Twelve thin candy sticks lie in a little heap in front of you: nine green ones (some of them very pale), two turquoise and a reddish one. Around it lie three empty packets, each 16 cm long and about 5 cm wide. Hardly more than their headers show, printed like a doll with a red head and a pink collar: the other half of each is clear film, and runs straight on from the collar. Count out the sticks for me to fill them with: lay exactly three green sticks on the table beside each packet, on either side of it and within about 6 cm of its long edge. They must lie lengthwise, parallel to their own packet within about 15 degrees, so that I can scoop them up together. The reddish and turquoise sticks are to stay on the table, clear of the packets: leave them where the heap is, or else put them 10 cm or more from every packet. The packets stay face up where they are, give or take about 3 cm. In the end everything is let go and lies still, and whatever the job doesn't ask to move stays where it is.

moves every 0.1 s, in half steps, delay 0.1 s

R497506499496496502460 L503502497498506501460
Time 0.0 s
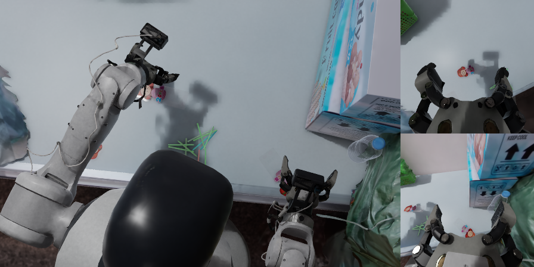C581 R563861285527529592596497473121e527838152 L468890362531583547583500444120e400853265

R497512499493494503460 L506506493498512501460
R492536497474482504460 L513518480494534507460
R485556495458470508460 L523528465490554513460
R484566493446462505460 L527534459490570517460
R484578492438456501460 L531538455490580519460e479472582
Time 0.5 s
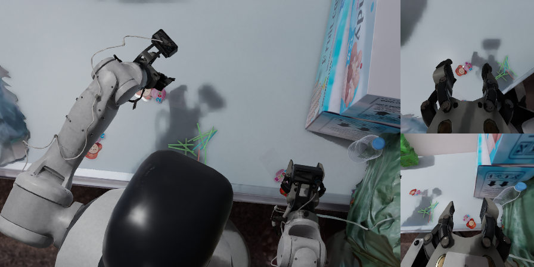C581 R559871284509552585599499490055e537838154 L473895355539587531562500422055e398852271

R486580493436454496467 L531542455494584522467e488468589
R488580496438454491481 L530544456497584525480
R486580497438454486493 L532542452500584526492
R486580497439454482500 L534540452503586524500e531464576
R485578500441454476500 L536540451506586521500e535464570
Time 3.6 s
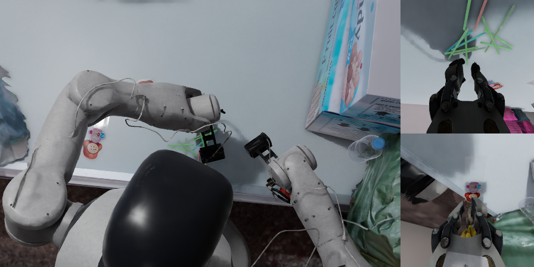C581 R550913280501600496581501559015e577835209 L494931314503600502403504476014e430818316

L498508505
L497508503502498499500
L500510500
L497510499e519488499
L497508499e523484499
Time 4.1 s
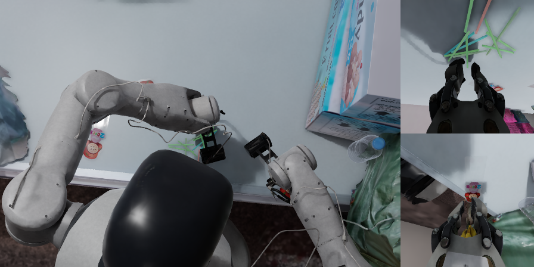C581 R550913280501600496581501559015e577835209 L494933314504600502403504475014e433815317

L499506507
L498506505
L500506500
L499508498
L499508498e516492498
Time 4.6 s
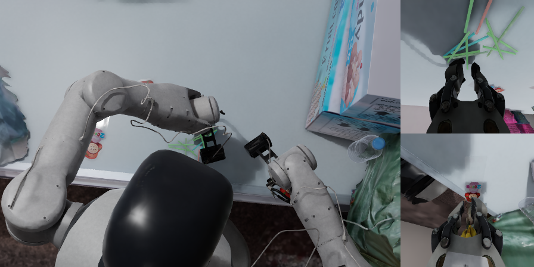C581 R550913280501600496581501559015e577835209 L494934314504600503403504475014e436814317

L499508498e519488499
L500504504
L498504505
L498504501
L500506500
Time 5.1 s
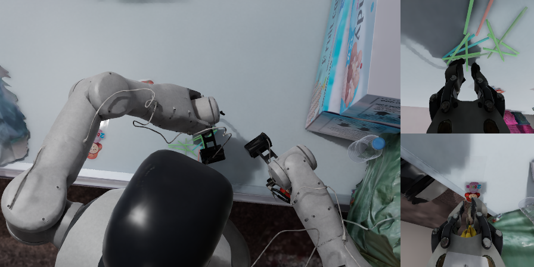C581 R550913280501600496581501559015e577835209 L494936314504600503403504475014e439813316

L499508498
L499508498e514496497
L499506498e516494496
L499504503
L500500500
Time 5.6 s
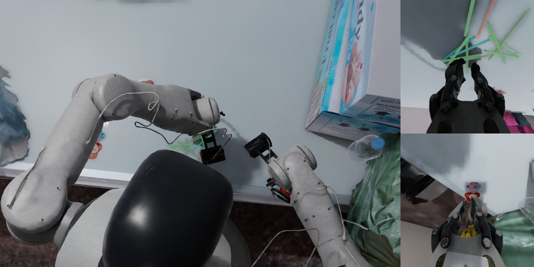C581 R550913280501600496581501559015e577835209 L494937314504600502403504475014e440812315

hold
hold
hold
L500502500500500500495
L500502500500500500495
L500502500500500500489
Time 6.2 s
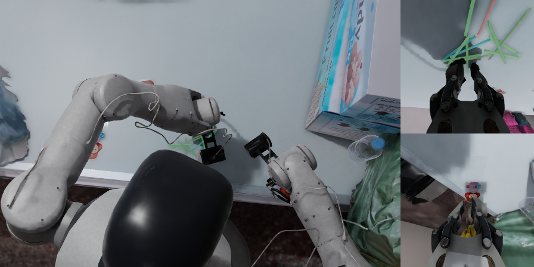C581 R550913280501600496581501559015e577835209 L494937314504600503403504475010e441812315

L500502500500500500492
hold
hold
hold
L499496503
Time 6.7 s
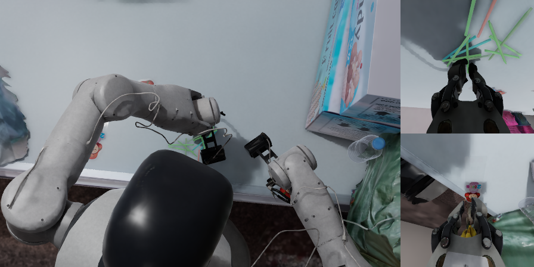C581 R550913280501600496581501559015e577835209 L494937314504600503403504475002e441812315

L496490506
L496476510
L496466517
L502454514
L502446510e495450519
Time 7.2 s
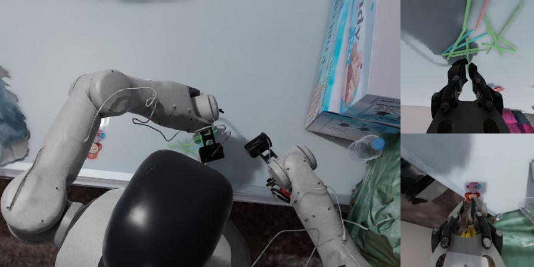C581 R550913280501600496581501559015e577835209 L493933316503600502403504475002e439809317

L504462505e501462513
L500484506
hold
hold
hold
